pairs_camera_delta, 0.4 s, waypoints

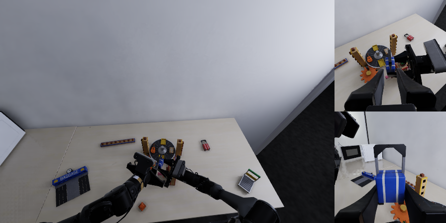R -35 271 720, -91 -29 30, 42 -64 64, 40. L -61 237 615, 35 -8 93, 89 33 -30, 22. Camera 971, 2 -69 -72

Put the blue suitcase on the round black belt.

R: position x=-2 y=-6 z=-9 rotation rx=+1.0 ry=-1.6 rz=+0.9 grip=-12 | L: position x=+9 y=-9 z=-1 rotation rx=+0.4 ry=-1.1 rz=-1.8 grip=-1
